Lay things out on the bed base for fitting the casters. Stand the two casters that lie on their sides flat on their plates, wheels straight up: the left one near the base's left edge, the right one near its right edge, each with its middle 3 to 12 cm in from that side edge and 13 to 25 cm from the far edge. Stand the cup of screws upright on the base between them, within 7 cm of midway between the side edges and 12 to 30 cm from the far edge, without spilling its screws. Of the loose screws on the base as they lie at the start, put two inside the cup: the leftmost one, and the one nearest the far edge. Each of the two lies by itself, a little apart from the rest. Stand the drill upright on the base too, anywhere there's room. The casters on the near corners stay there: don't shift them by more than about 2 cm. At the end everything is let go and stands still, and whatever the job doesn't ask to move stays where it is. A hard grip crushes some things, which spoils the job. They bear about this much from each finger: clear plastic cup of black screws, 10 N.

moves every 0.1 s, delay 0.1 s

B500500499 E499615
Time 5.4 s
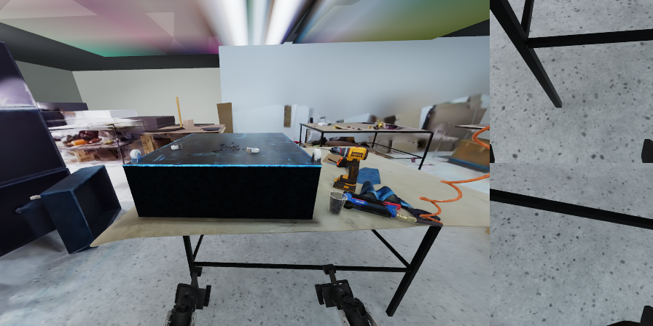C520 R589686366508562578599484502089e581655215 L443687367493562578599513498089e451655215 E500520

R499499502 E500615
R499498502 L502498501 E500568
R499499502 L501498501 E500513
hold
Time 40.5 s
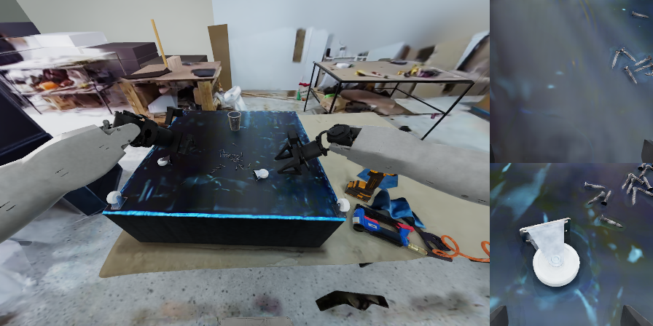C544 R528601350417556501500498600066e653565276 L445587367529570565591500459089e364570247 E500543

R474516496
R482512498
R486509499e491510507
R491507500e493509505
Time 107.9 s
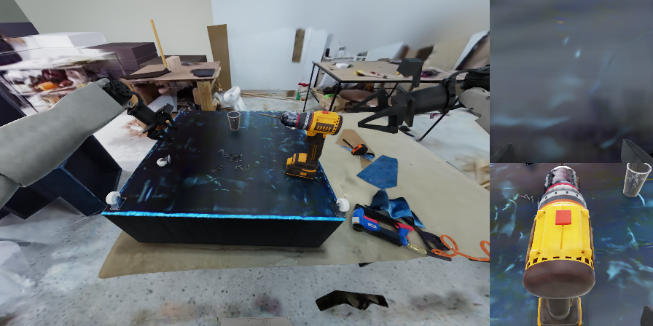C544 R576551349415543530533500594089e671561242 L427590384553583517497522403064e374560269 E500543

L471510481495491489500
L470510481495491490500
L471508481496491490500
L473508481497491489500
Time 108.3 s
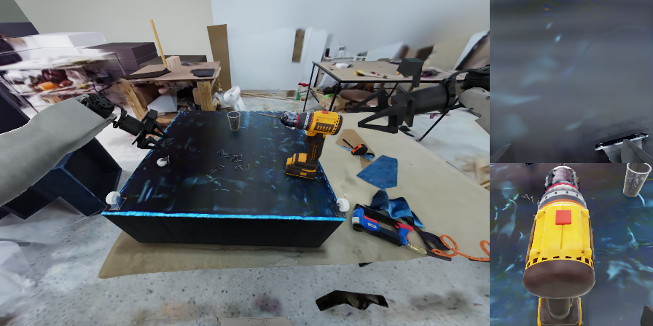C544 R576551349415543530533500594089e671561242 L418594376564575519511515402064e368563259 E500543

L473509481496491489500
L472510481495491490500
L475508484496492491500
L483504489498494494500
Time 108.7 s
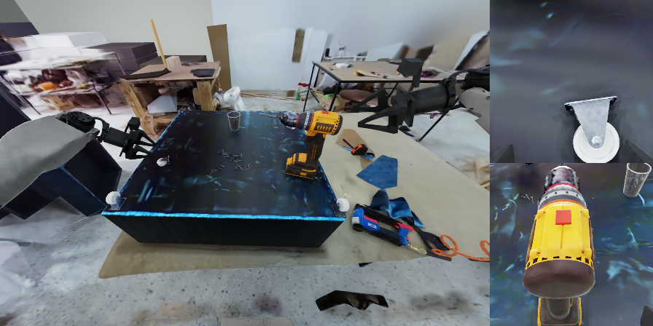C544 R576551349415543530533500594089e671561242 L408598369572565523524507403064e364564248 E500543

L486503491499496495500
L489501492499497495500
L490501493499497496500
L491501494499497496500
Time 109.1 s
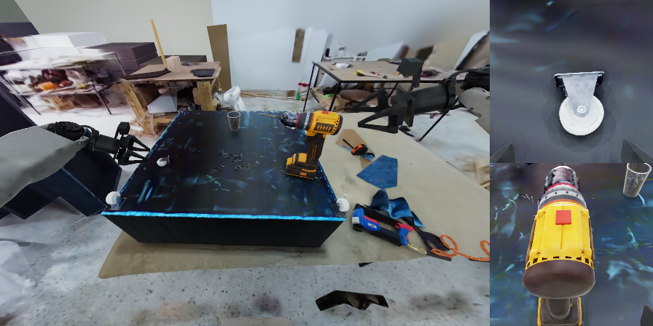C544 R576551349415543530533500594089e671561242 L404600365575561526530503405064e362563243 E500543

L491500495499497497500
L494499497
L495499498500498498500
L495499497500498497500
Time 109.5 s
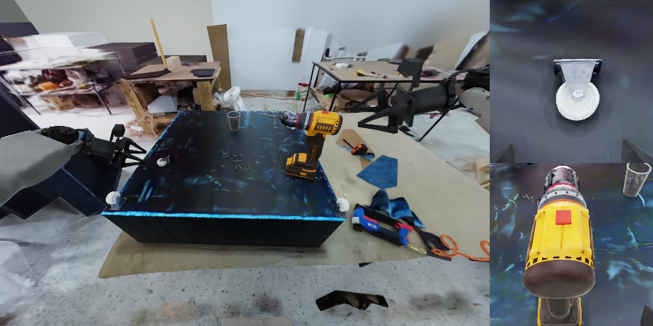C544 R576551349415543530533500594089e671561242 L401600364576559527533500406064e361563240 E500543

L493500496500498497500
L494499497
L496498498
L498498500
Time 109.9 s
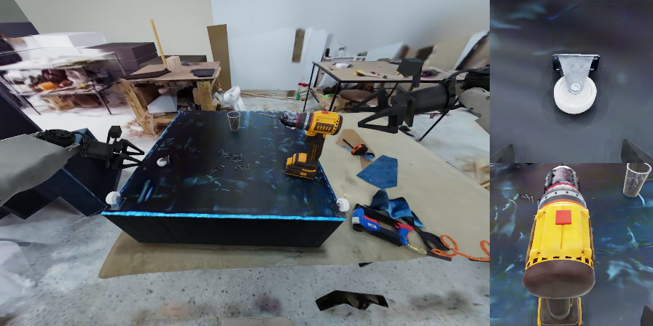C544 R576551349415543530533500594089e671561242 L399601362577557528535499406064e360563238 E500543

L499498500
L500498500
L500497501
L500498500
hold
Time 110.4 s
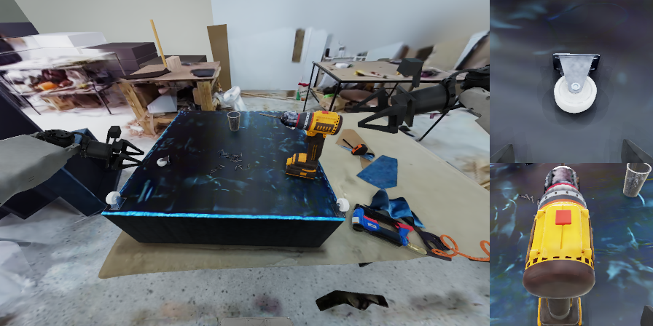C544 R576551349415543530533500594089e671561242 L399600362578556529535499406064e360563238 E500543

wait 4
L507502501
L513506502
L522512503
L526516504
L528517506
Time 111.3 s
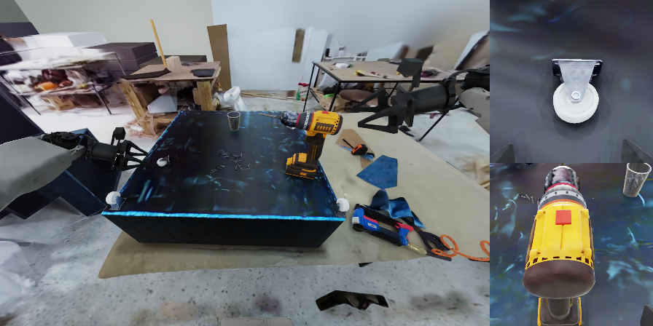C544 R576551349415543530533500594089e671561242 L403603363577556531536501407064e360564238 E500543

L527516507
L520512506
L515509504
L511506503
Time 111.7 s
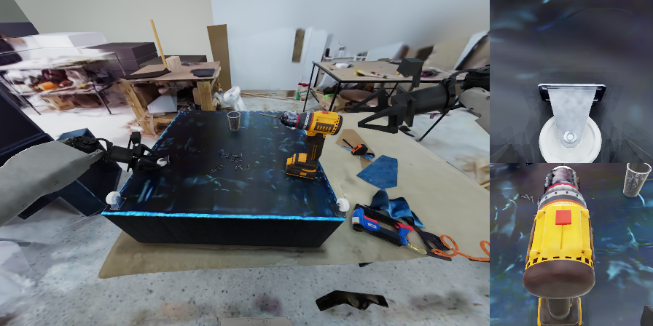C544 R576551349415543530533500594089e671561242 L412609366577556530536500407064e362566242 E500543

L509506503
L506504502499500500494
L504502500499500500494
L502501500499500500488
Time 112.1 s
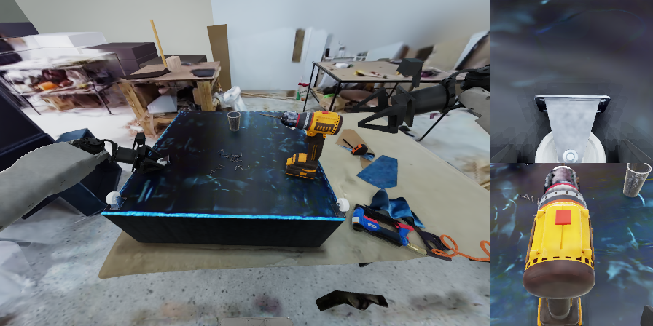C544 R576551349415543530533500594089e671561242 L414610367578556530536500407060e362567243 E500543

L501500500499500500488
L501500500499500500488
L501500500499500500488
L501500500500500500488
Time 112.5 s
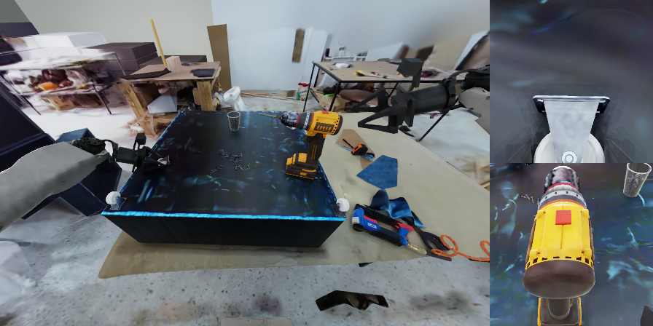C544 R576551349415543530533500594089e671561242 L414610367577556530536500407041e362567243 E500543

L501499501500500500488
L501499500500500500488
L501499500500500500494
L500499500500500500494
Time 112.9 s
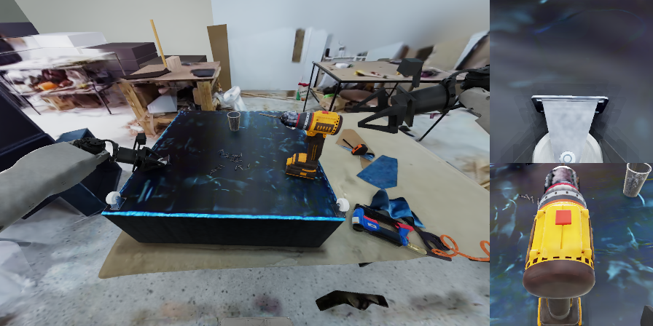C544 R576551349415543530533500594089e671561242 L414610367577556529536499407037e362567243 E500543

L500492500500500500494
L500486500500500500504
L500478500
L500471500
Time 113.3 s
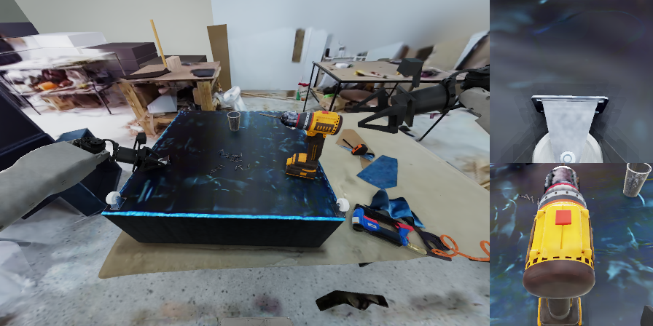C544 R576551349415543530533500594089e671561242 L415610366577557529536498407037e362567243 E500543

L499471501
L497476501
L496487500
L498494499
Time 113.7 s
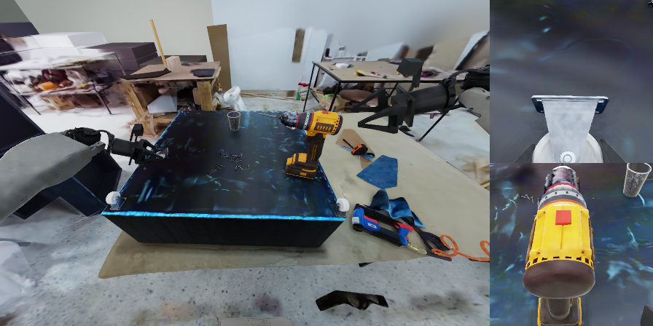C544 R576551349415543530533500594089e671561242 L416602367578556529536499407037e362565243 E500543

L498496499
L498496499
L498496499
L498496499
L498496500
L499497500
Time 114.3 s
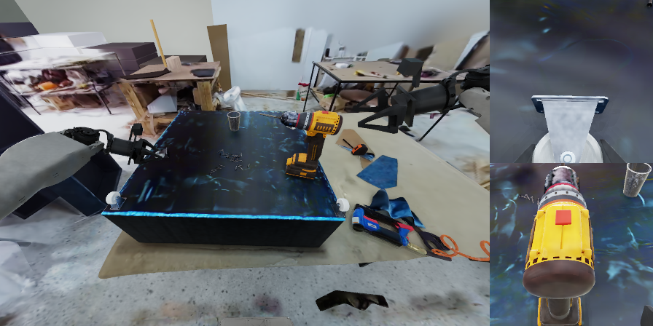C544 R576551349415543530533500594089e671561242 L415601367578556529536499407037e362565243 E500543

L500498500
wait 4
L500498504501502502500
L499497508502503505500
L500494515503505508500
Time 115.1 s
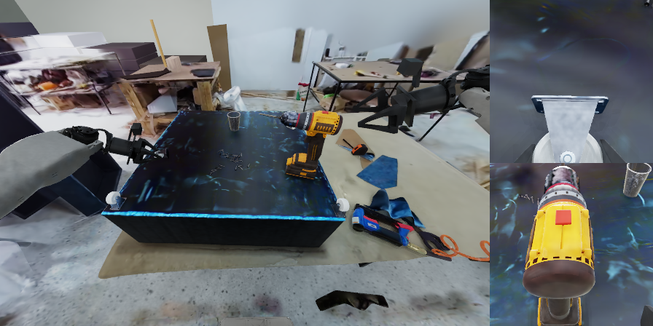C544 R576551349415543530533500594089e671561242 L415600366577557528535499406037e362564243 E500543

L502492520504507510500
L504490526506509513500
L504489529506510514500
L504489530506510514500
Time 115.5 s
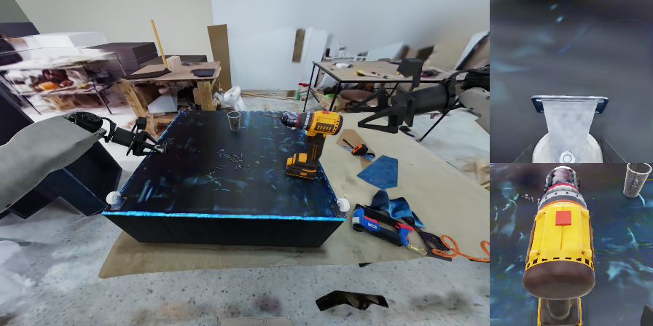C544 R576551349415543530533500594089e671561242 L413598374568569524524510403037e366564253 E500543

L504489530506510514500
L503491529506511515500
L502491529506511515500
L503491530506510515500
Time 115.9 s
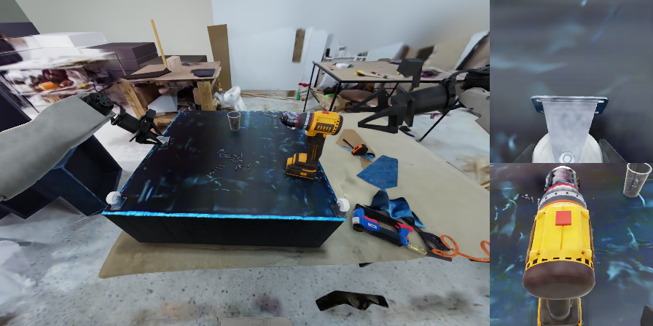C544 R576551349415543530533500594089e671561242 L412595385555581521506521402037e372562266 E500543

L503492530506510515500
L503493529506510515500
L503494528506510515500
L503495528506510515500
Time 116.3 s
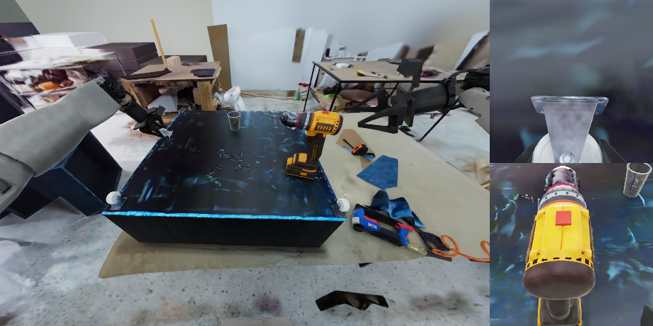C544 R576551349415543530533500594089e671561242 L411594396539589521487528405037e380558277 E500543

L503496529505511515500
L503497529505511516500
L503497529506510516500
L503498529506510515500
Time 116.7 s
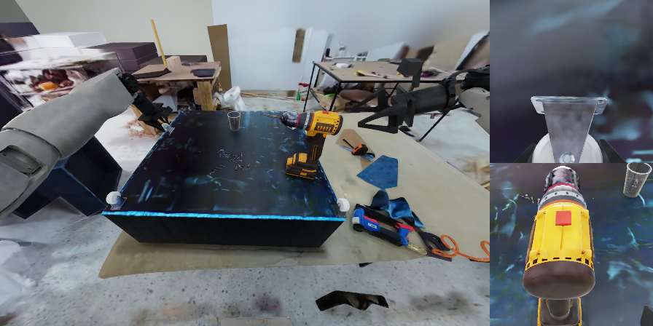C544 R576551349415543530533500594089e671561242 L409593407521595523467529410037e388555286 E500543

L504498528506510515500
L502500529506510515500
L502501528505510515500
L502502528505510516500
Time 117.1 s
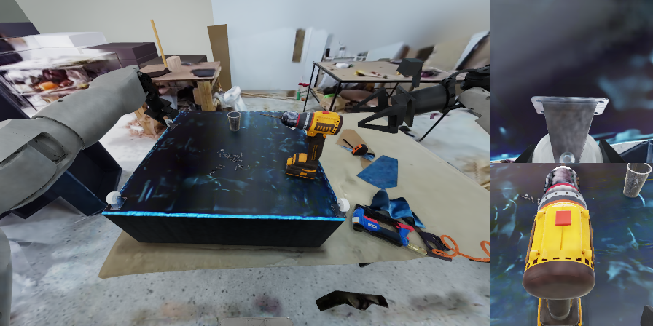C544 R576551349415543530533500594089e671561242 L408594418504596529448527419037e397553294 E500543

L504503528505510516500
L504503529505510515500
L503504528506510515500
L503504528506510515500e525506514
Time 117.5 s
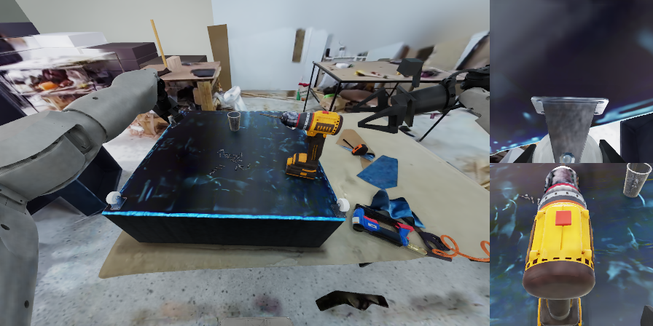C544 R576551349415543530533500594089e671561242 L407596429487592537432519429037e406552300 E500543

L502505527505510516500e527508514
L503509525504509514500
L504512523503509514500
L504508514502506508500
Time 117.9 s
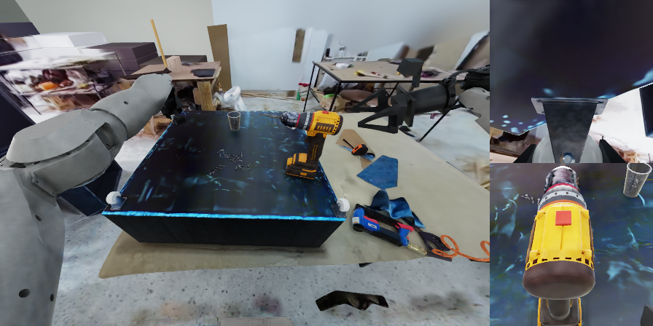C544 R576551349415543530533500594089e671561242 L405597440474584547420509440037e414553305 E500543

L504509507501503505500
L502513506501502504500
L499514506501502504500e511513503
L499510503e508512502
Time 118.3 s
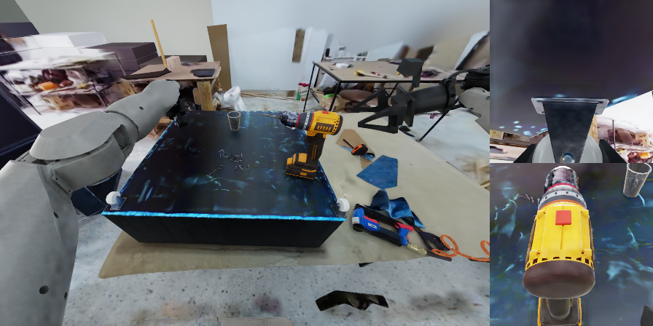C544 R576551349415543530533500594089e671561242 L406600443470581551417504445037e419555307 E500543

L504515499
L503513499
L501510500
L502507501
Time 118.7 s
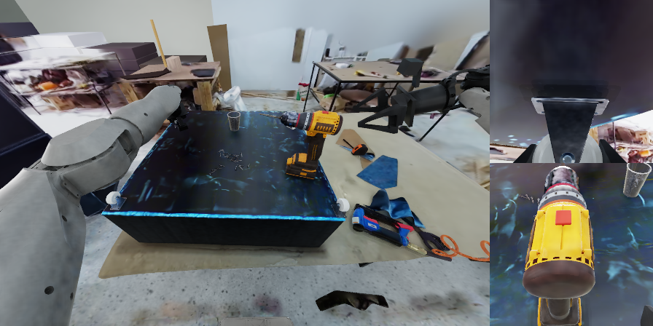C544 R576551349415543530533500594089e671561242 L406605443470581550416503445037e420559307 E500543

L502508501
L501509501
L501509500
L501506500499500501536
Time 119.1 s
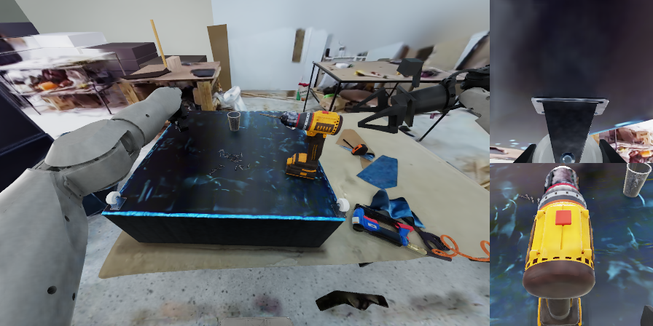C544 R576551349415543530533500594089e671561242 L406606444470581551416503445037e421560307 E500543

L501505499499500501536
L502504499499500501524
L501503500500500501505
L501503500
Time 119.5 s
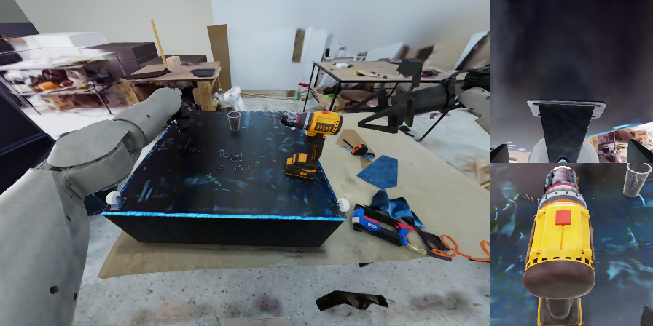C544 R576551349415543530533500594089e671561242 L405607444469581551417503445071e421560307 E500543

L501503500
L502501500
hold
hold
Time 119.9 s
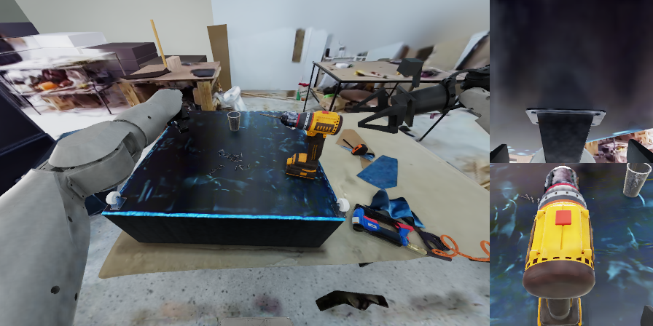C544 R576551349415543530533500594089e671561242 L405608444469581550417503445071e421560307 E500543

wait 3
L503492495
L505484490
L508475487
L501464485
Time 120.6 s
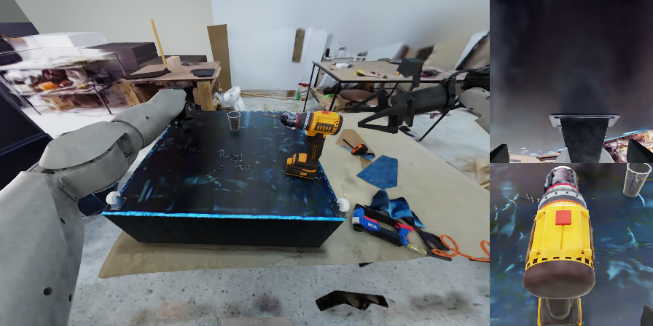C544 R576551349415543530533500594089e671561242 L411606441469581550416500446071e417559306 E500543

L498458486
L499457488
L501467492
L502476494
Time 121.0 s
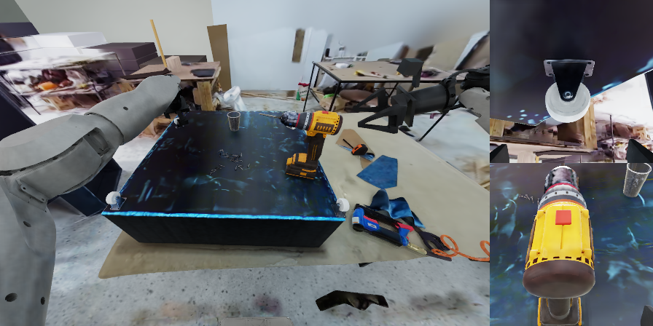C544 R576551349415543530533500594089e671561242 L411593436468580550417501445071e409555302 E500543

L500488497
L500496499
hold
hold
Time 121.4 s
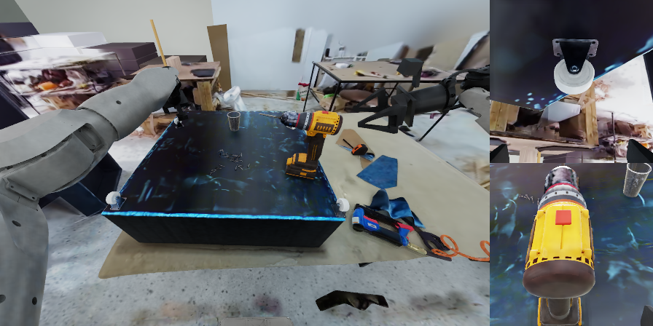C544 R576551349415543530533500594089e671561242 L412586436468580551416502445071e408552301 E500543

hold
hold
hold
hold
hold
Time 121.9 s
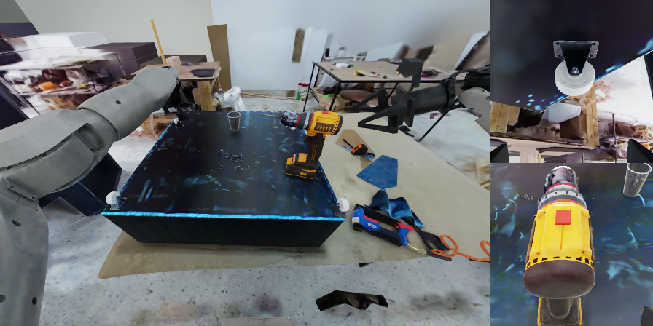C544 R576551349415543530533500594089e671561242 L413587436469580551416502445071e408552301 E500543

hold
hold
hold
hold
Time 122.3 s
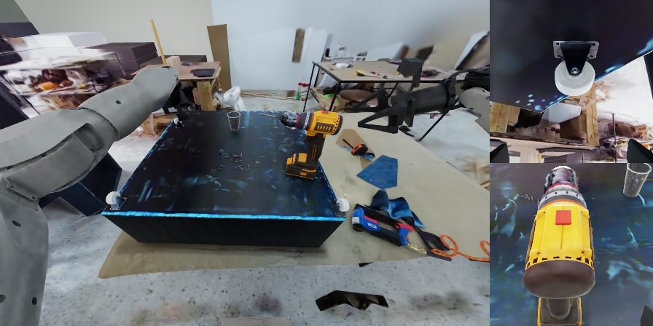C544 R576551349415543530533500594089e671561242 L413587436469580551416502445071e408552301 E500543

hold
hold
hold
hold
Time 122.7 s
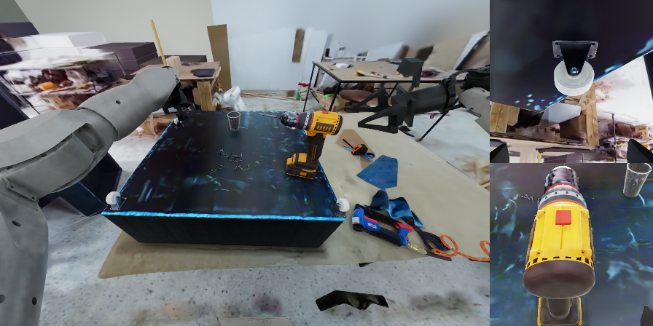C544 R576551349415543530533500594089e671561242 L412587436469580551416502445071e408552301 E500543

done
